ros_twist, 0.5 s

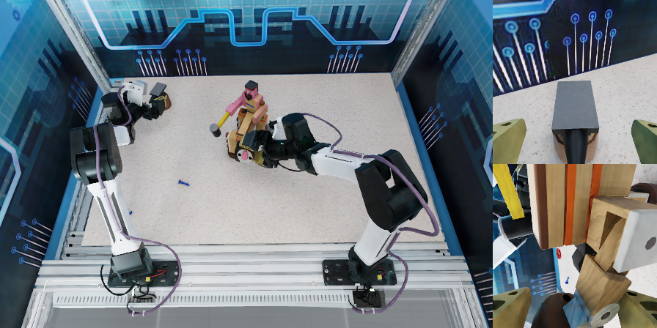R 339 6 133, 27 86 -43, -10 -42 -90, 64. L 597 347 98, 90 -38 -23, -39 -92 -2, 79. Camera -165 -2 933, 49 1 -87, -1 -100 -2

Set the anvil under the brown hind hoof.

right_twist: {linear: {x: 0.000, y: 0.000, z: 0.000}, angular: {x: 0.00, y: 0.00, z: 0.00}}
right_gripper: {position: 0.064}
left_twist: {linear: {x: 0.023, y: -0.010, z: -0.007}, angular: {x: -0.01, y: 0.00, z: -0.01}}
left_gripper: {position: 0.080}
